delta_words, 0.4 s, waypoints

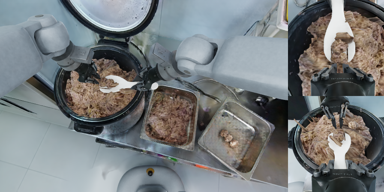R -45 561 298, -61 78 13, 23 1 97, 32. L -195 597 332, 19 98 10, -22 15 -96, 16. Camera 876, 0 91 40, 100 0 0

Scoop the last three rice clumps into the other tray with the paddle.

R tipaway 0 close 32 L right 6 up 3 near 2 tipaway 0 open 1
